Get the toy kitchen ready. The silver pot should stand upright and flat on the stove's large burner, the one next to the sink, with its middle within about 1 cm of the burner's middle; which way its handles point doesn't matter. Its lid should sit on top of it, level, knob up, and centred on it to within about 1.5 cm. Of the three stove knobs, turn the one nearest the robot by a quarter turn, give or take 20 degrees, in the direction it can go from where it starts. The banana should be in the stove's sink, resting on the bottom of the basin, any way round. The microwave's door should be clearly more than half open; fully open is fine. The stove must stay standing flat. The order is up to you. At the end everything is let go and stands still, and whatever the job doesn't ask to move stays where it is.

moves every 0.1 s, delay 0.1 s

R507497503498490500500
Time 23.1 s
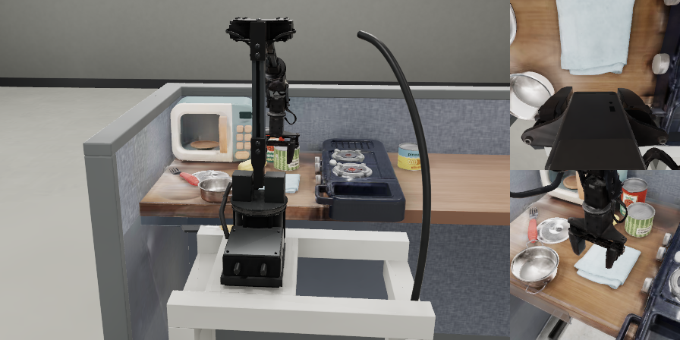C520 R508603554500600497401501512050

R515496504497481501500
R521497507495474502500
R527500506494470503500
R527502506493468504500
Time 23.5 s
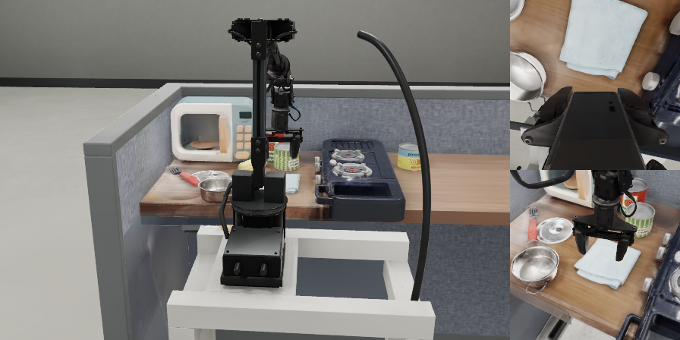C520 R511601556500600491403498478050

R525503505493467505500
R523503505493466506500
R523504504493467506500
R523505504494467507500
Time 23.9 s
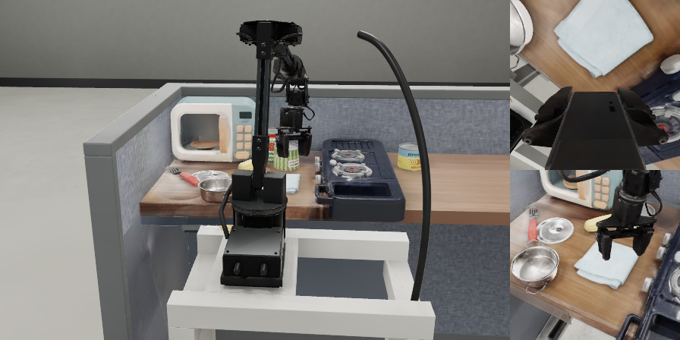C520 R518602557498598482428486432050

R523506504493467509500
R525508504493468510500
R526511503494469510500
R518515498495479507500
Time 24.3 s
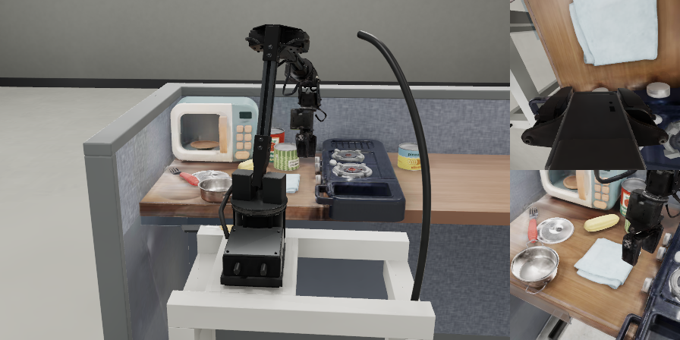C520 R526603558496596472473472408050

R510517494496488504500
R504511496498494502500
R501505498499497500500
R501503499
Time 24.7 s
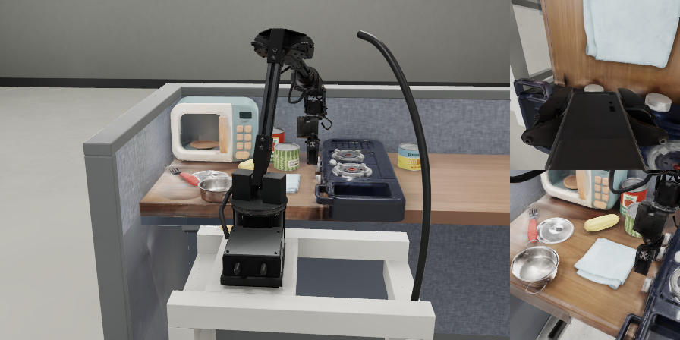C520 R528607557495594467491467406050

R502502498
R503502498
R503502498
R503502498
R503502498
R503502498
R503502498
R501502498
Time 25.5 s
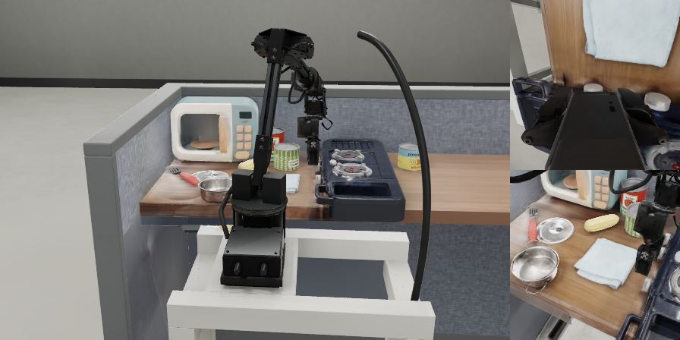C520 R529607557496594467491467406050

hold
hold
hold
R503506497
R505512494
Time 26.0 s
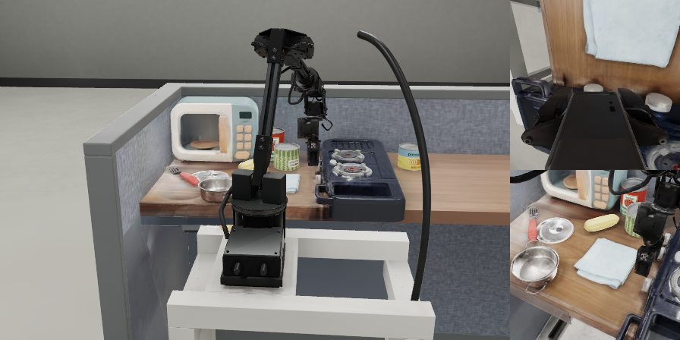C520 R529607557497595468492467406050

R504517491
R503519490
R502517491
R501515493
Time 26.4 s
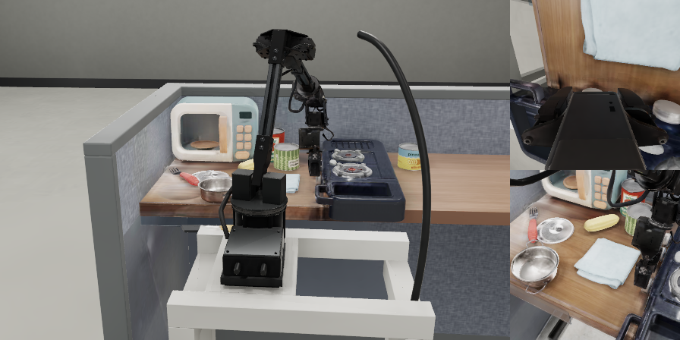C520 R529613554497595468492468406050

R500510495
R498506496
R499503498500501501494
R500502499500501501494
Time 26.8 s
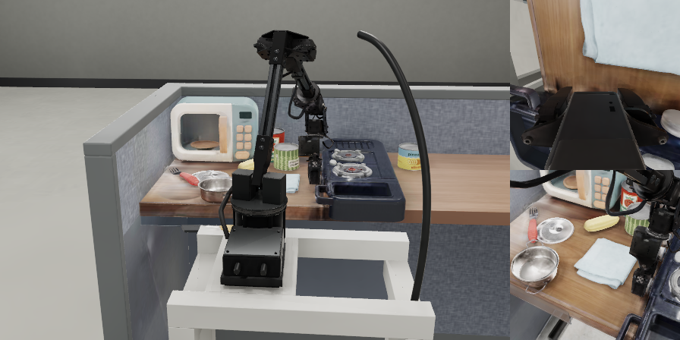C520 R529617553497595468493468406049

R500501500500501500488
R500501500500501500488
R500501499499501500488
R500501499500501501488
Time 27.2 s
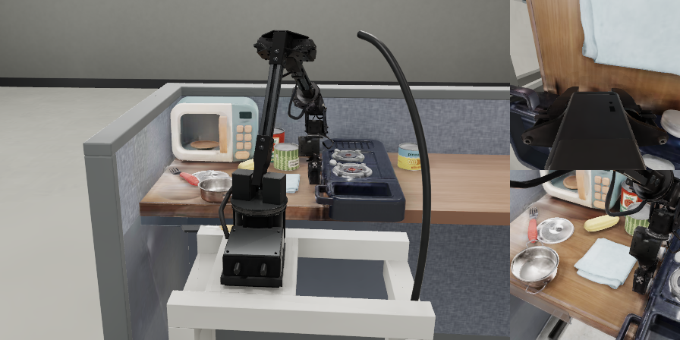C520 R529617553497595468493468406034

R500501500500501501488
R500501501500501500488
R500501501500501500494
R500501501501501500494
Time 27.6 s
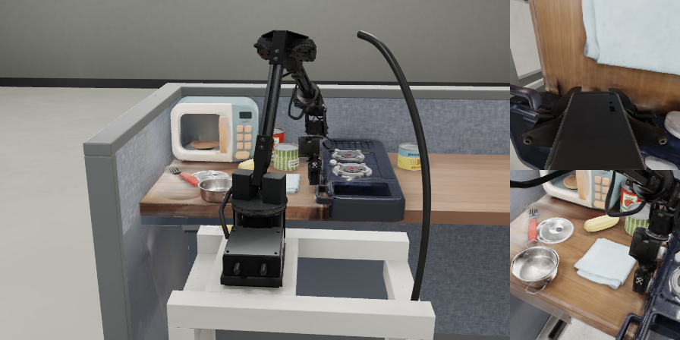C520 R529617553497594467493467406029

R500501499507501500494
R500501497512501499504
R501501498519501499500
R501500498523501499500
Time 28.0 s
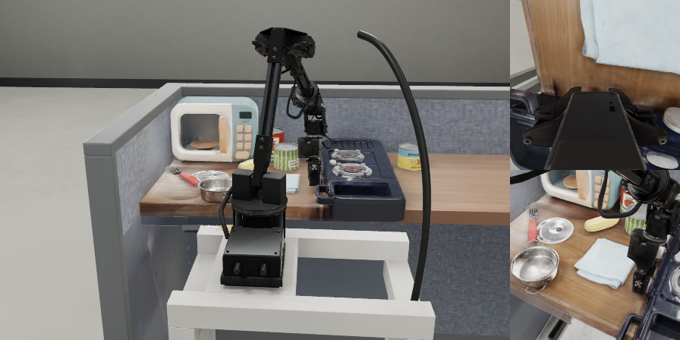C520 R529617553500598479493479403029

R501500498526502499500
R501500498527501499500
R501500497526501499500
R501500497524501498500
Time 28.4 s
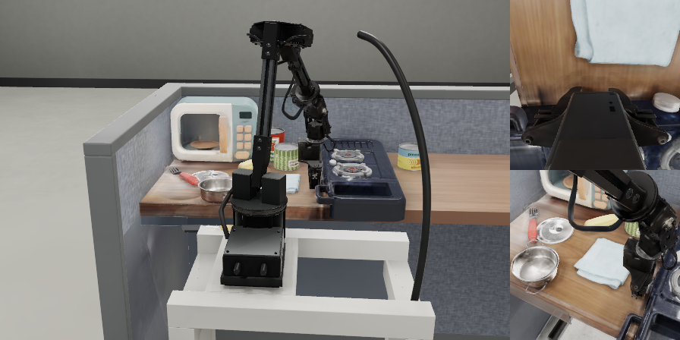C520 R529618553502599517493517402029

R501500498518501499500
R501501499513501500500
R500501499507502500522
R500501498501502500522
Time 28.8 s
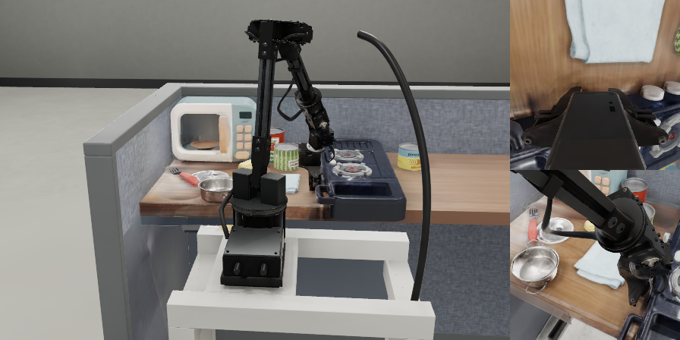C520 R529619553504591541495541409032

R500500500500502501514
hold
hold
hold
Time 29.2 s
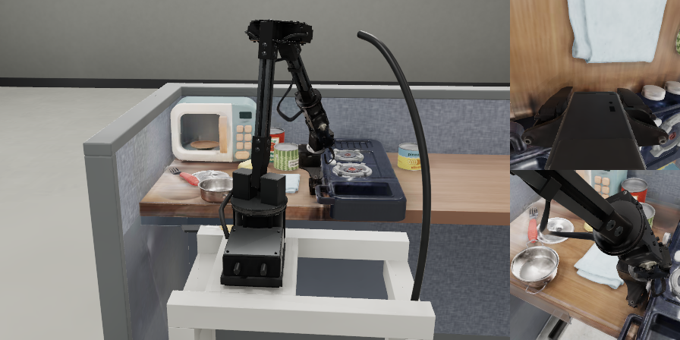C520 R529619553504591541495541409050

hold
R500500503494500501500
R501500506488500502500
R501500506482499502500
R501500505478499501500
R501500504475498501500
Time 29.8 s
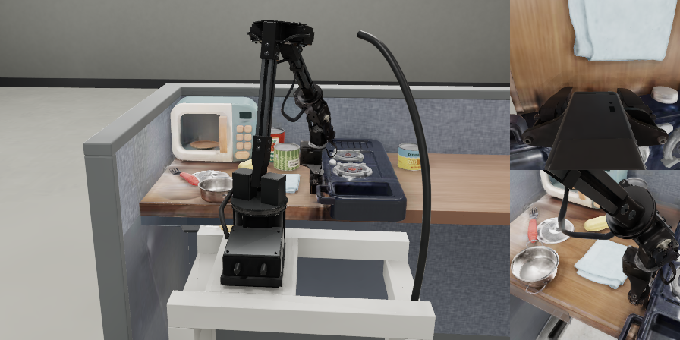C520 R530619552501598521490521403050

R500500503474499502500
R500501503475499502500
R500502502475498502500
R500502501480499501500
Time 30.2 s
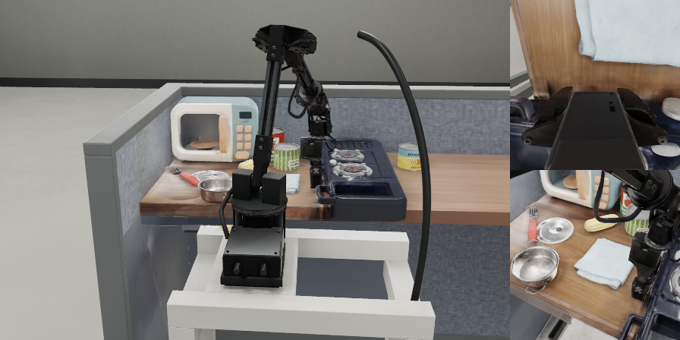C520 R530617552497599484491484402050

R500502500486499500500
R500500500493499500494
R500501502498499500494
R500500502499500499488
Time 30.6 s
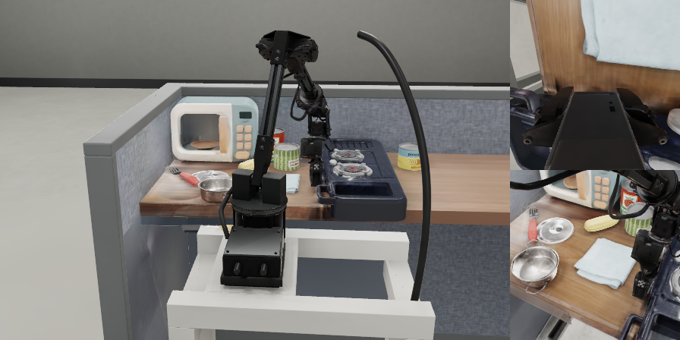C520 R530618552495595468492468406046

R500499501499500499488
R501499501500499499488
R501500501500499499488
R501500501500499499488
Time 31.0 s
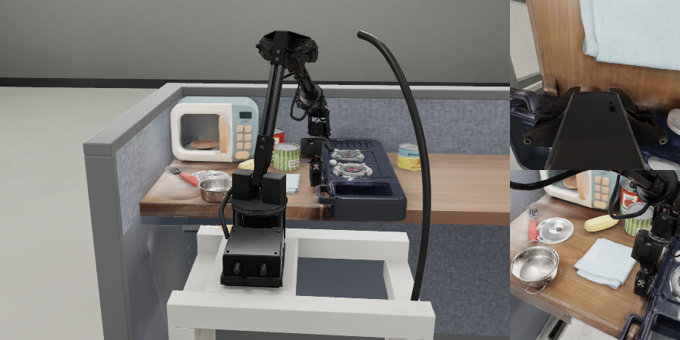C520 R530618552495594467492467406030

R500499501500499500488
R500499501500500500494
R500499502500500499494
R500500499506499499494
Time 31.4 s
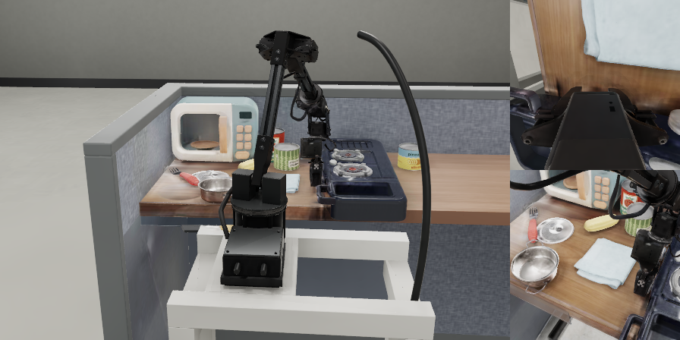C520 R530618552495594467492467406029

R500500496512499498504
R500500497520500498500
R500499498524500498500
R499499498526500498500
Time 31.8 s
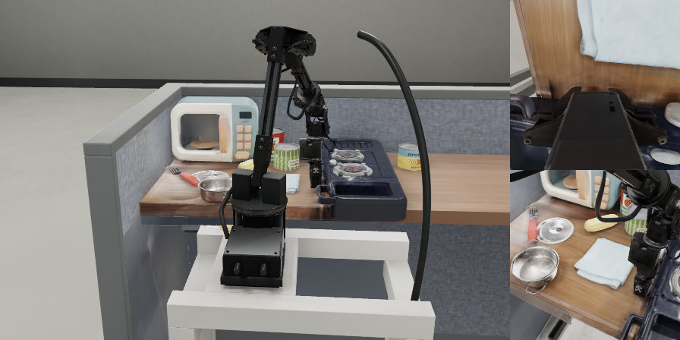C520 R530618552500599487492487401029

R499499498526500498500
R498498498525500499500
R498499497524500499500
R500499498519500499500
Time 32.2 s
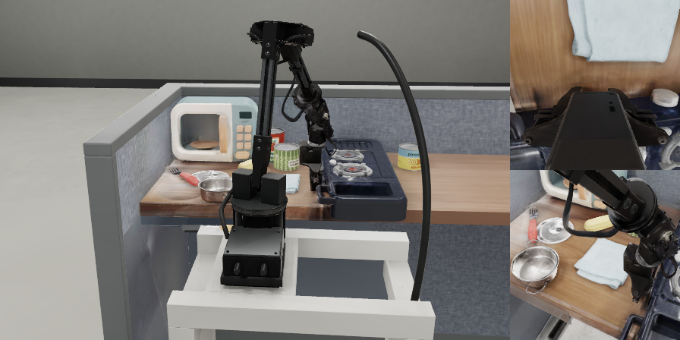C520 R530619553503597525492526404029

R500500498513501499500
R500500498506501499522
R499500497501501500522
R499500499500500501515
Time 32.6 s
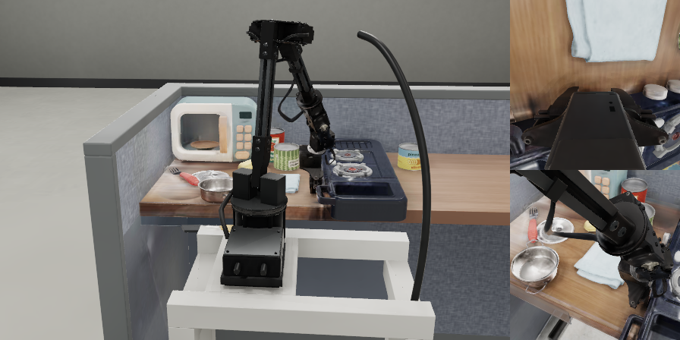C520 R530619553504591540493540409042

hold
hold
hold
hold
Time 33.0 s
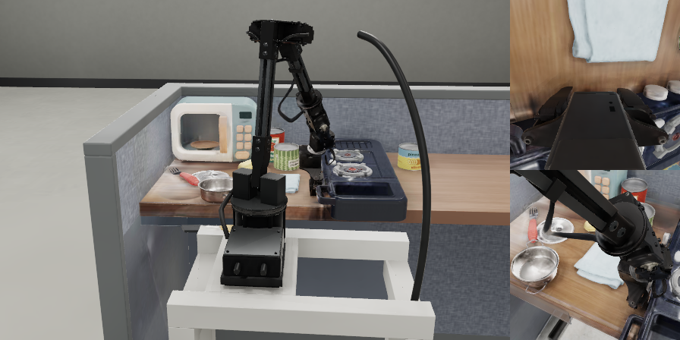C520 R530619553504591540494540409050

hold
hold
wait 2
R499492497
R499484493
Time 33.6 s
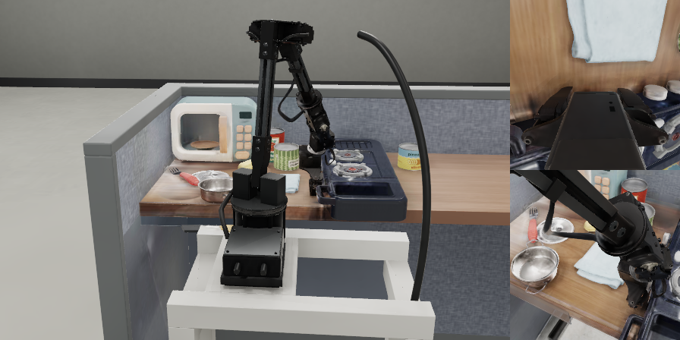C520 R529619553504591541493541409050

R493476492499500500500
R489473491497500500500
R470474497491503503494
R454477503485507505494
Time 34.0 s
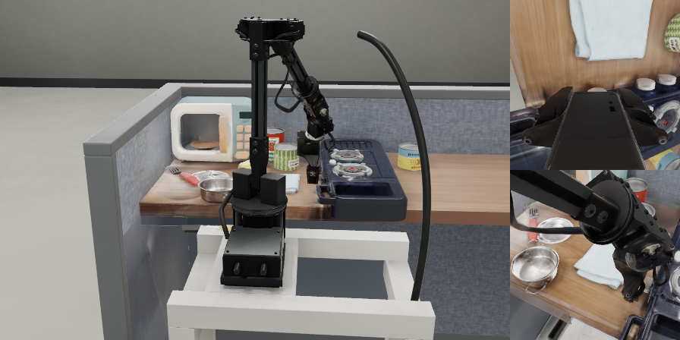C520 R526610549503593536486536408049

R439483512480505506488
R435486516478507506488
R433493516476508505489
R433501514475508504495
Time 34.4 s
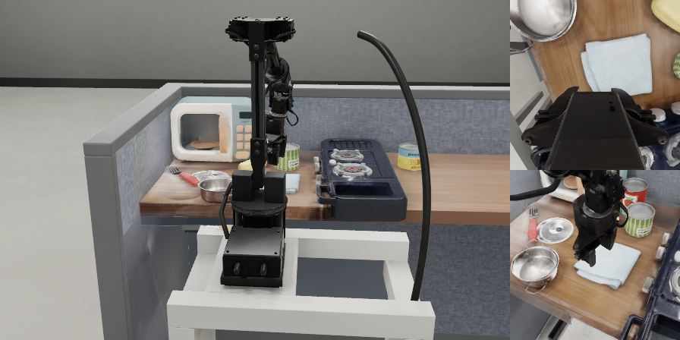C520 R504602553495599509466506406034

R444511510480505502500
R454517507486503501500
R473521501491501500500
R486521497495500500500
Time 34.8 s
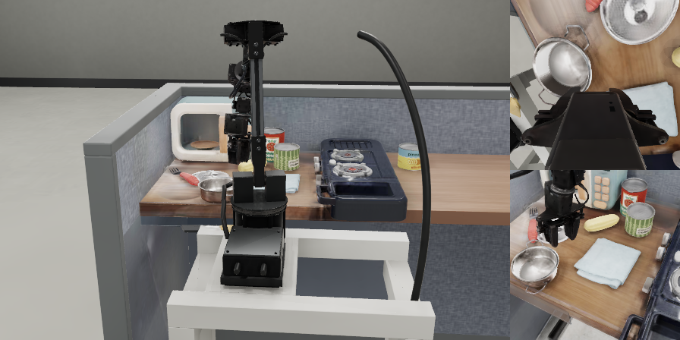C520 R485606558492598485458482411031

R497513497497501500500
R501505500499502500500
R501503499
R500502499
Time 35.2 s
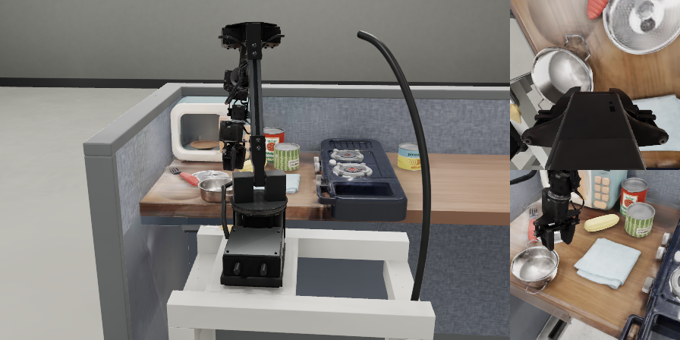C520 R484609558491598482457480412031

R500502499
R500502499
R500502499
R500502499
R499502499
R500502499
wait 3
R495506499
R491511499
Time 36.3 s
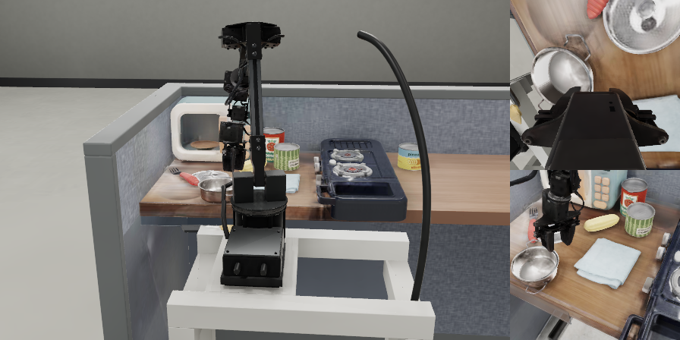C520 R484610558491598482457480412031

R492515497
R492517495
R495515496
R496513496
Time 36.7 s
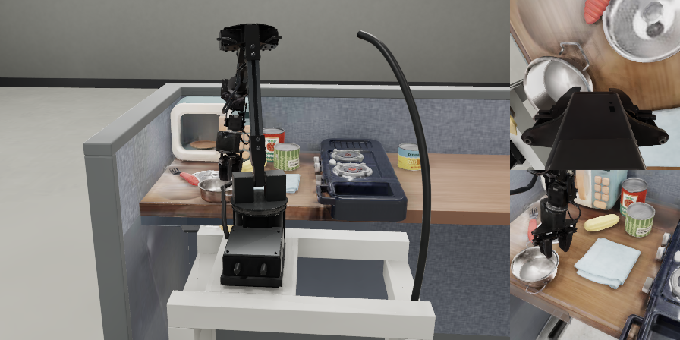C520 R482615557491598482456480413031

R499508497
R501505497
R501502499500499500495
R501501500500499500495
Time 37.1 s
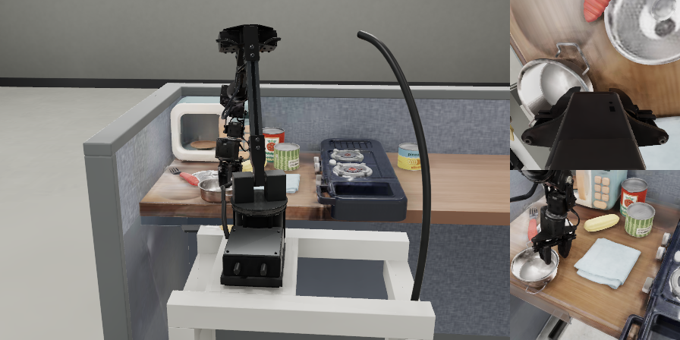C520 R481618556491598482455480413030

R500500500500499500490
R500500500500500500490
R500500500500500500490
R500500500500500500491
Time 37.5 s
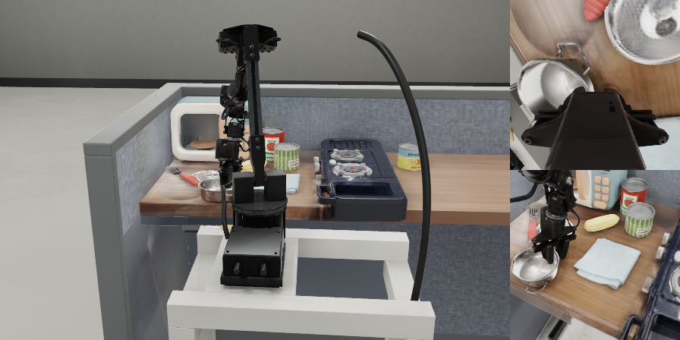C520 R481619556491598482455480413017

R500500500500499500492
R501500500500499500494
R500500500500500500495
R500500500500500500495
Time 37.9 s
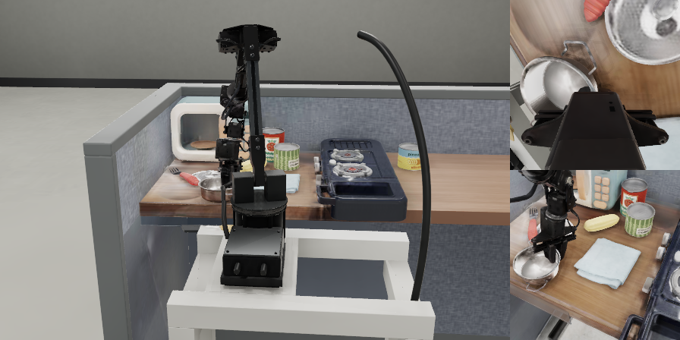C520 R481619556491598482455479413008

R500500500500499500495
R500493500500499500505
R500486500
R509474503
R517463505501500500500
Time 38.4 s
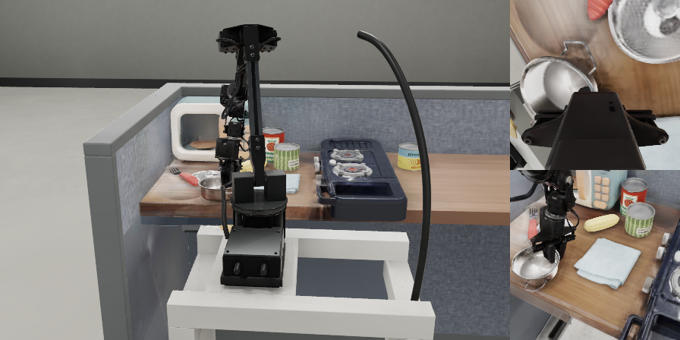C520 R481617555491597479456477413008

R536461510503499500500
R555464513504498499500
R569471513503498498500
R572475513502498498500
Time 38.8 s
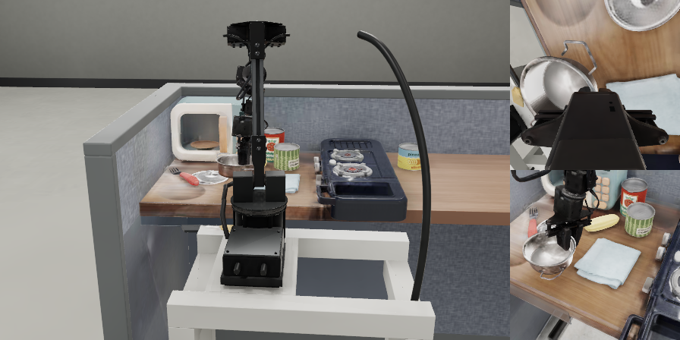C520 R494605557489597478460476412008

R575480512502498498500
R575484511501497499500
R576489509500497498500
R576491509500498498500
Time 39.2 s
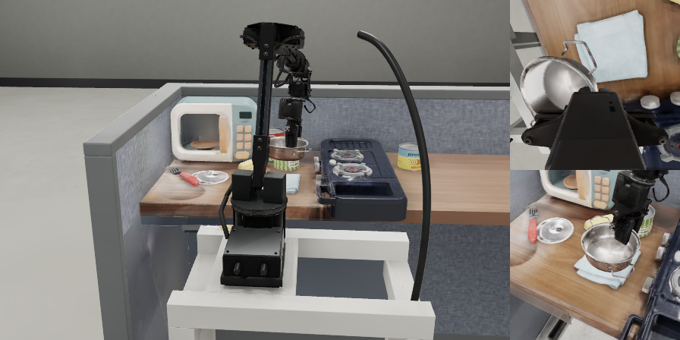C520 R520597561490598481466479408008

R572496508500498498500
R569500507499499498500
R551507503499499498500
R535513501
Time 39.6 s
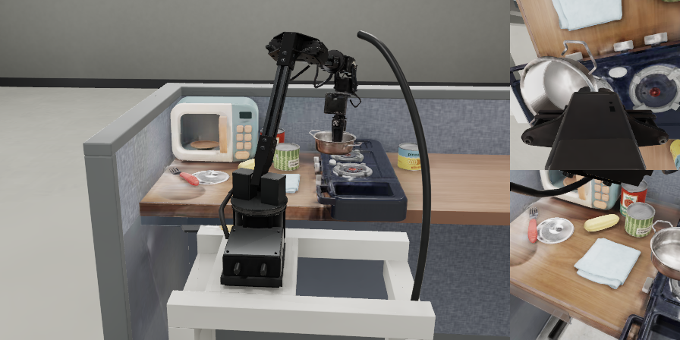C520 R545596565491598481470479407008

R518514499
R509512499
R503506500499499498500
R500500501499498499500
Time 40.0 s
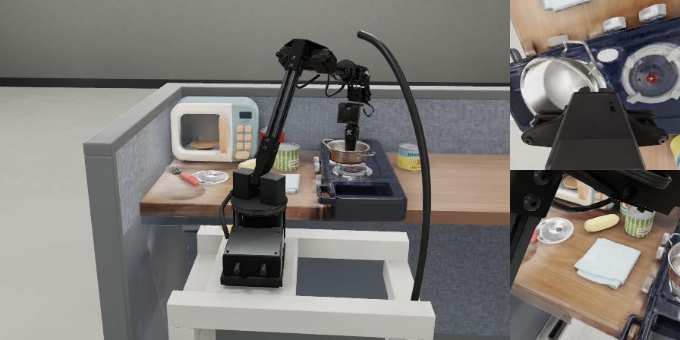C520 R551601566491598481470479407008

hold
R502498500
R503498499
R503498499
R503498499
R502498499
R502497500
R502497500
R503497499
R503498499
R503497499
R502497500
R502497500
R503498499
R503498499
R503497499
R503497499
R503497500
R503497500
R503498499
R503498499
R502497499
R503497499
R502497499
R502497499
R510499498
R517501496
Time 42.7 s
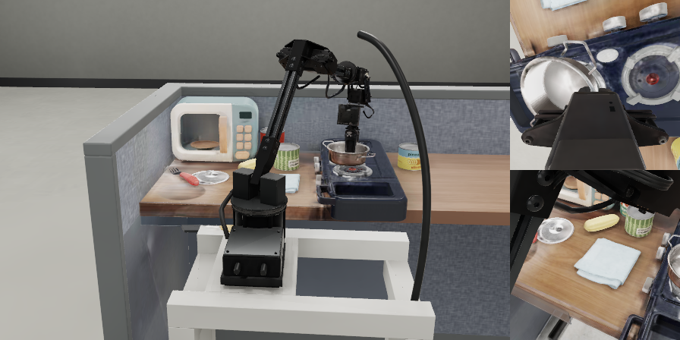C520 R551602566491598481471479407008

R513504497
R510505497
R504504499
R500504499
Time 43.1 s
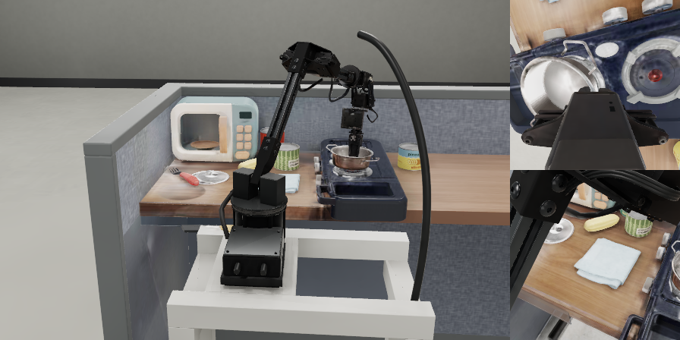C520 R553605565491598480471478407008

R500502499499499498519
R501500498499499498519
R502498499500499498512
R503498499
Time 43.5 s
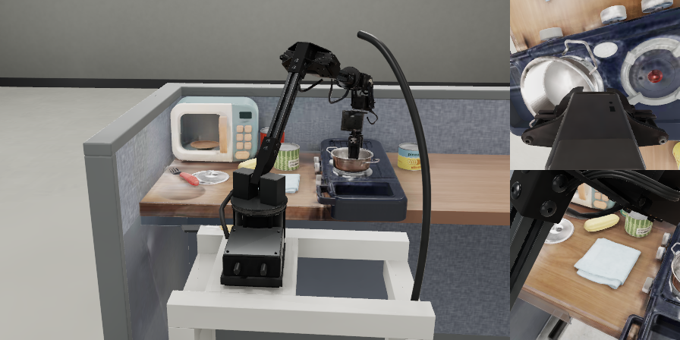C520 R553606565491598481471479407025

R503499498
R503499498
R503492500
R504485502
R498478506
R493472510500498498500
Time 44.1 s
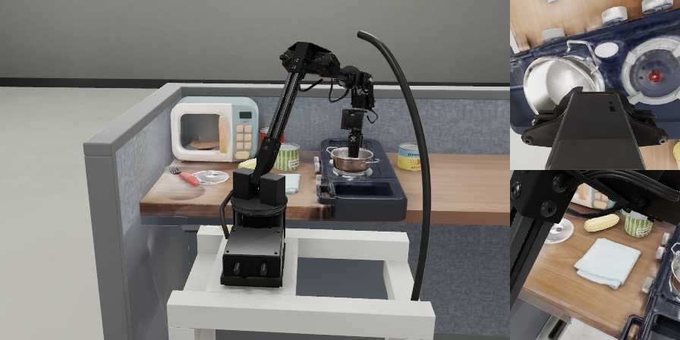C520 R553604565490598480471478407026

R476476509501497497500
R458480510503497496500
R440485510505496497500
R432490510505496498500
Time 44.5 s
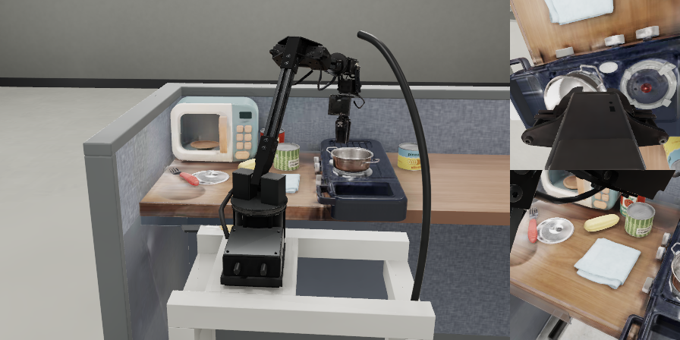C520 R543597568494598481471480406026

R429493508506496498507
R428495508507496498507
R428498507506496498506
R428500507506496498500
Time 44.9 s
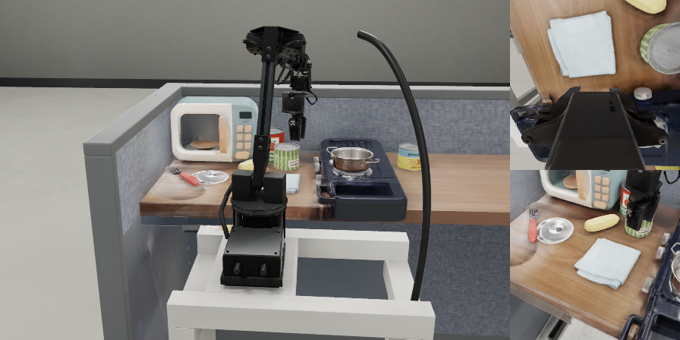C520 R517596572497599488471488405032

R428504506507495499500
R428506505506495499500
R429511504505496498500
R430516504505496498500
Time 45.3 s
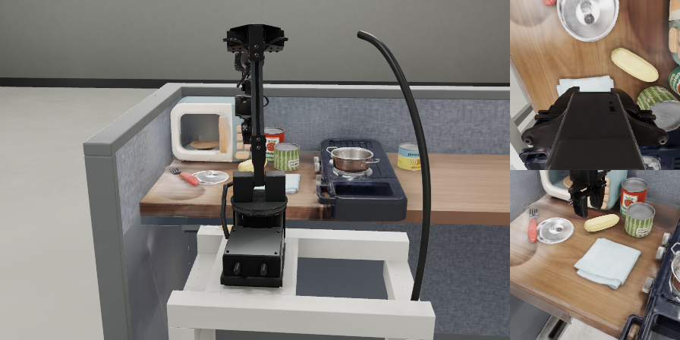C520 R491599575500600497472498404034

R443524502504495498500
R456532500502495498500
R477528499501497499500
R492524498
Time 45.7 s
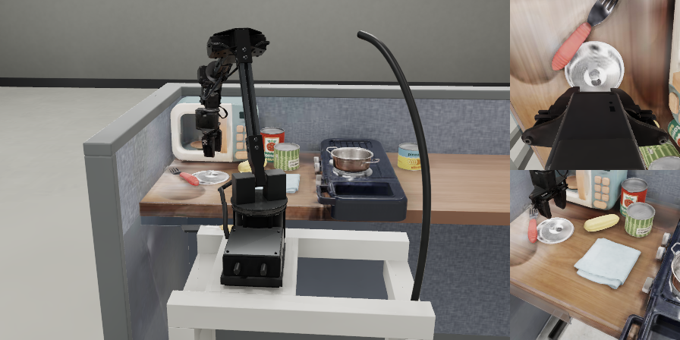C520 R471608577500600503474503403034

R502512500
R505504502500501499500
R504500502
R503500501
